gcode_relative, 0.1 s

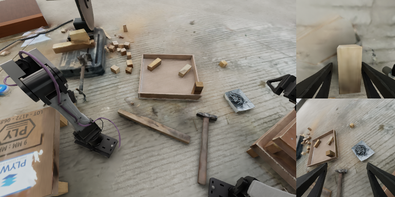R 358 -323 302, 74 34 -59, 12 -92 -38, 79. L 132 572 24, 28 12 -95, 65 -76 10, 56. Camera -118 7 701, 53 20 -82, 36 -93 1

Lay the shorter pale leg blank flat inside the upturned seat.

T1 G91 G1 X0.0 Y0.0 Z0.0 A0.0 B0.0 C0.0 S78.5
T2 G91 G1 X0.0 Y0.0 Z0.0 A0.0 B0.0 C0.0 S51.5
